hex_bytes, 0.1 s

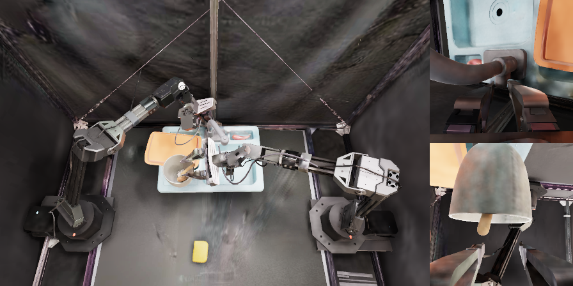R -88 809 308, -88 46 -8, 11 4 -99, 40. L -7 896 525, 50 85 -16, -86 50 0, 18. Camera 1055, 1 90 44, 100 -1 0

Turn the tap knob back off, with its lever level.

7B381E77980080080068C8078088028DF808828CEB
